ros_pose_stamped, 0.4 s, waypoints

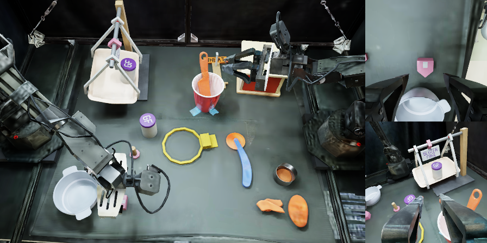R 89 -106 260, 25 96 -14, 94 -28 -20, 22. L -205 169 72, -1 0 -100, -100 0 1, 59. Camera -427 -3 812, 52 1 -85, 3 -100 0
right_pose: {position: {x: 0.0893, y: -0.1056, z: 0.2599}, orientation: {x: -0.642, y: -0.399, z: -0.474, w: 0.450}}
right_gripper: {position: 0.0219}
left_pose: {position: {x: -0.2053, y: 0.1691, z: 0.0717}, orientation: {x: 0.709, y: -0.706, z: -0.003, w: 0.005}}
left_gripper: {position: 0.0594}

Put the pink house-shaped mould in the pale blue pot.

right_pose: {position: {x: 0.0893, y: -0.1057, z: 0.2599}, orientation: {x: -0.643, y: -0.398, z: -0.475, w: 0.450}}
right_gripper: {position: 0.0223}
left_pose: {position: {x: -0.2053, y: 0.1719, z: 0.0647}, orientation: {x: 0.705, y: -0.709, z: -0.004, w: 0.005}}
left_gripper: {position: 0.0598}
